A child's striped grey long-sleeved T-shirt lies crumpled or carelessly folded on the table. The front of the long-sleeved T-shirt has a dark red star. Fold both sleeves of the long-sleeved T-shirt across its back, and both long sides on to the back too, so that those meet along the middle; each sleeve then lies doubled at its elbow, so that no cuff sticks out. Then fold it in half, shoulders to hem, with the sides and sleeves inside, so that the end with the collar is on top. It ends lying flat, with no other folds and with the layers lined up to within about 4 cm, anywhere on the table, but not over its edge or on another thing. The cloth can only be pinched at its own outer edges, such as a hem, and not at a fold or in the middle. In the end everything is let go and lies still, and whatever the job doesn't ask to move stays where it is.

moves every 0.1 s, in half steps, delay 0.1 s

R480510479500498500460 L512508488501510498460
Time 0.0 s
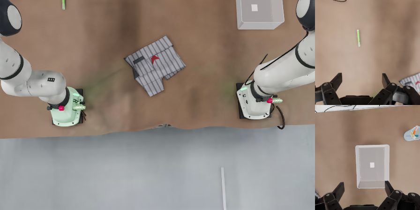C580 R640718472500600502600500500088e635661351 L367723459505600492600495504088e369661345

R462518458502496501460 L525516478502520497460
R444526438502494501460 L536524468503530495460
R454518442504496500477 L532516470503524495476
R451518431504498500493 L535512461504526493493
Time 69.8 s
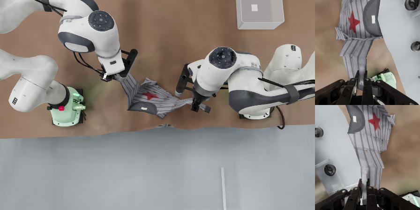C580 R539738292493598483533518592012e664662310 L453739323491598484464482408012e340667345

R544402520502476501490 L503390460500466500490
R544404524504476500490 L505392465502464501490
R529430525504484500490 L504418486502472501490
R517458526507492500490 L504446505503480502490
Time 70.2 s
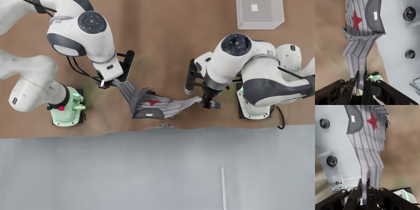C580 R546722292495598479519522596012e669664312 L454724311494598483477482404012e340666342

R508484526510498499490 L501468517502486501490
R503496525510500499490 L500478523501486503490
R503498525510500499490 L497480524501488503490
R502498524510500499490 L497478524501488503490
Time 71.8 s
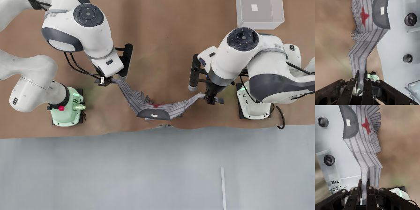C580 R547720296494598483519518597012e670665313 L454720314494598482484482403012e340666341

hold
hold
hold
hold
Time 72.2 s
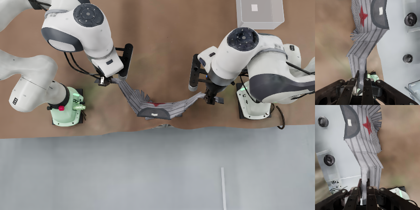C580 R547720296494598483519518597012e670665313 L454720314494598482484482403012e340666341

hold
hold
hold
hold
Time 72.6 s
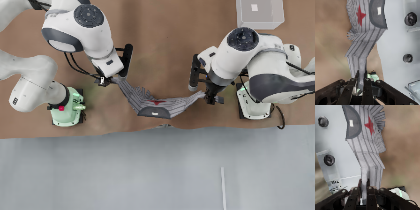C580 R547720296494598483519518597012e670665313 L454720314494598483484482403012e340666341

hold
hold
hold
hold
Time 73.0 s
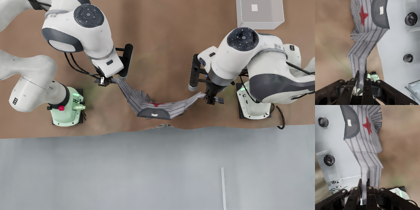C580 R547720296494598483519518597012e670665313 L454720314494598483484482403012e340666341

hold
hold
hold
hold
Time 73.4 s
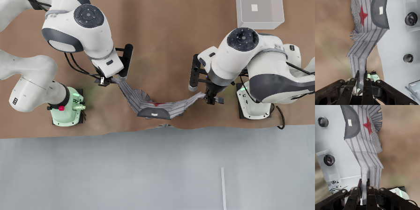C580 R547720295494598483519518597012e670665313 L454720314494598483484482403012e340666341

hold
hold
hold
hold
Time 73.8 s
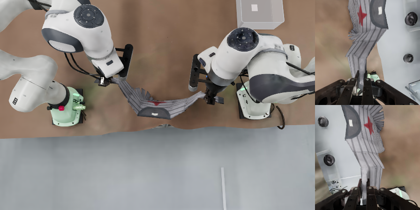C580 R547720295494598483519518597012e670665313 L454720314494598483484482403012e340666341

hold
hold
hold
hold
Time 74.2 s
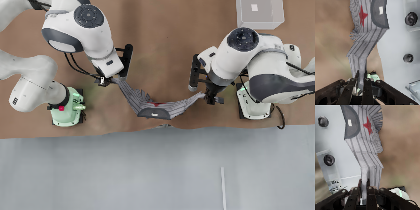C580 R547720295494598483519518597012e670665313 L454720314494598483484482403012e340666341

hold
hold
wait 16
R512486496500494500490 L490486482500496500490
R525472494500490500490 L480472467500492500490
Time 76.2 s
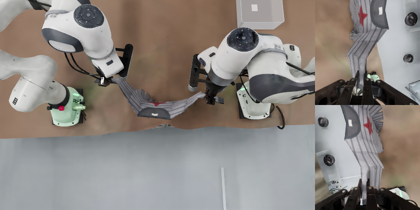C580 R547720295495598483519518597012e671665313 L454720314494598483484482403012e340666341

R537458492500486500490 L472458450500488500490
R546446490500482500490 L461448441499486502490
R552444492502480501490 L457446436499484502490
R554444493502480504490 L456446438500484504490
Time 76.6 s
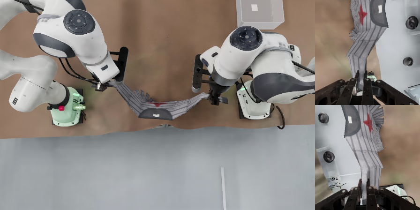C580 R551716294497598483515517597012e671665313 L452716308497599485489485402012e338667341

R551454496510480503490 L459454440505486503490
R552464499516482505490 L461462444511486505490
R549474500523482505490 L466472444519486504490
R547482500530482504490 L468478445526488504490e501486452
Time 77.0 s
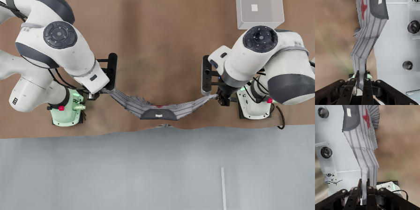C580 R558710293498599489507511599012e674667313 L446710299500600491497491400012e335668340

R535488500524486503490 L476484462519492504490e503486457
R532488501521488504490 L482488472521492504490
R530490504521490504490 L487490483520490505490
R532488505521490504490 L489490487522490506490
